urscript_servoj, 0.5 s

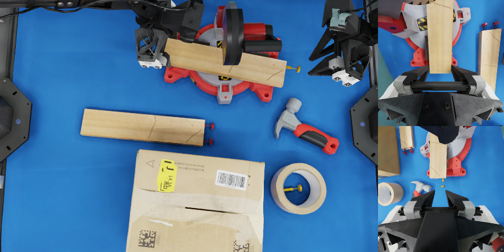R joints -57 -24 61 39 43 -63, 126 -272 95, -7 47 -88, 97 -16 -16, 32. L joints 29 19 17 -24 40 57, 170 52 58, -7 -33 -94, -98 19 0, 61. Camera -178 7 784, 23 0 -97, 2 -100 1
servoj([-1.0016, -0.4198, 1.0722, 0.6787, 0.7584, -1.1071]) # right
rq_move(136) # right
servoj([0.5091, 0.3279, 0.3044, -0.4132, 0.6894, 0.9861]) # left
rq_move(27) # left

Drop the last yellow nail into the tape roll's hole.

servoj([-1.0102, -0.3219, 1.0693, 0.7661, 0.6978, -1.1955]) # right
rq_move(134) # right
rq_move(85) # left
